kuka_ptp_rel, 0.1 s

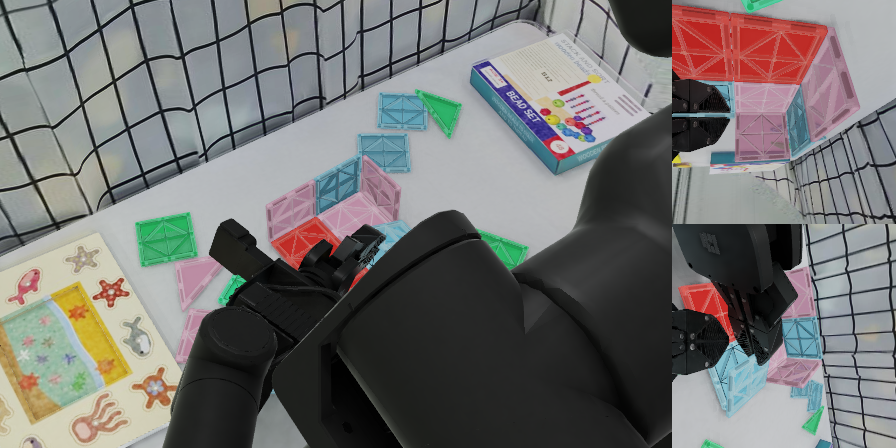R joints -4 -7 66 -85 -31 -8 -78, 365 -5 22, 85 -25 -46, -29 -96 -1, 0. L joints -18 33 -48 -86 104 27 0, 418 -31 36, 39 -82 -41, 2 -43 90, 6. Camera -108 381 872, 53 -36 -77, -56 -83 0

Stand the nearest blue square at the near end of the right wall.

L: PTP_REL {A1 -0.02, A2 0.00, A3 0.01, A4 -0.05, A5 0.04, A6 0.01, A7 0.08}
L: GRIP(0.0)
